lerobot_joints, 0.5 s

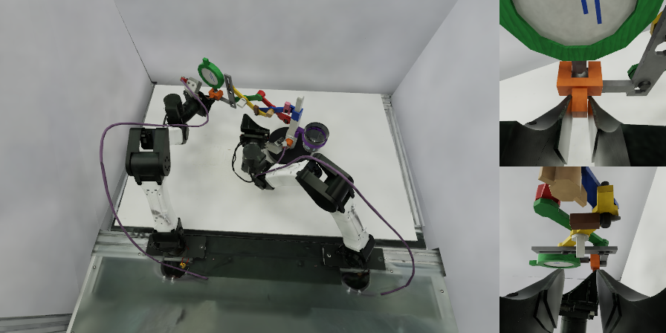R joints 56 128 74 59 59 86, 427 85 179, 100 -8 4, 4 -1 -100, 37. L joints 3 116 64 49 35 -2, 550 241 157, 86 -52 -5, -51 -86 7, 16. Camera -159 42 930, 47 3 -88, 6 -100 0
{"right_j1.pos": 55.9, "right_j2.pos": 128.1, "right_j3.pos": 73.6, "right_j4.pos": 58.6, "right_j5.pos": 59.4, "right_j6.pos": 86.3, "right_grip.pos": 39, "left_j1.pos": 2.6, "left_j2.pos": 116.5, "left_j3.pos": 64.1, "left_j4.pos": 48.9, "left_j5.pos": 34.6, "left_j6.pos": -2.4, "left_grip.pos": 16}

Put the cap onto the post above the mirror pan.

{"right_j1.pos": 55.7, "right_j2.pos": 126.9, "right_j3.pos": 73.2, "right_j4.pos": 60.1, "right_j5.pos": 60.2, "right_j6.pos": 86.3, "right_grip.pos": 40, "left_j1.pos": 2.5, "left_j2.pos": 116.5, "left_j3.pos": 64.1, "left_j4.pos": 48.9, "left_j5.pos": 34.5, "left_j6.pos": -2.4, "left_grip.pos": 0}
